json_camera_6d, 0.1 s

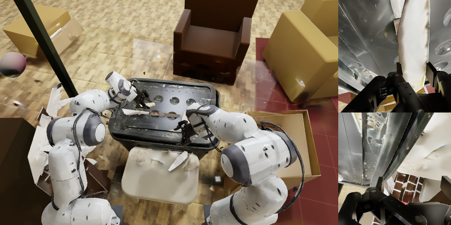R 40 151 1173, -68 42 61, 12 88 -47, 88. L -137 -52 1309, 59 45 67, 27 -89 36, 40. Camera 1177, -1 -56 -83
{"right": {"position": [0.040, 0.151, 1.173], "rotation": [0.728, 0.244, 0.641, 0.119, 0.876, -0.468], "gripper": 0.088}, "left": {"position": [-0.137, -0.052, 1.309], "rotation": [-0.761, 0.028, 0.648, 0.274, -0.891, 0.361], "gripper": 0.040}}

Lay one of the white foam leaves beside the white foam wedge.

{"right": {"position": [0.044, 0.170, 1.172], "rotation": [0.782, 0.118, 0.612, 0.201, 0.881, -0.427], "gripper": 0.088}, "left": {"position": [-0.145, -0.057, 1.328], "rotation": [-0.793, -0.121, 0.597, 0.383, -0.861, 0.334], "gripper": 0.000}}
